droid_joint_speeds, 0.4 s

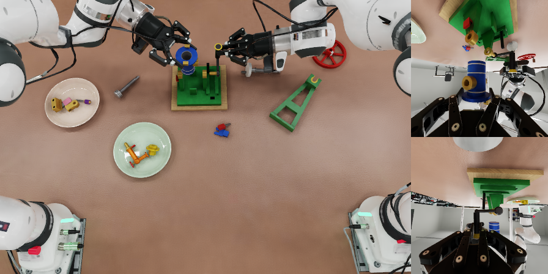R joints 17 38 10 -107 102 121 30, 548 -35 152, 3 97 -23, -100 1 -7, 17. L joints -14 37 -9 -94 -63 96 -49, 472 70 228, -54 -79 -31, 82 -57 2, 68. Camera -66 13 1039, 33 1 -94, -2 -100 -2

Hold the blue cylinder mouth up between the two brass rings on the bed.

[0.00, 0.01, 0.00, 0.01, 0.00, 0.00, 0.00, 1.00, 0.00, 0.09, -0.01, 0.02, 0.00, 0.02, 0.06, 0.69]
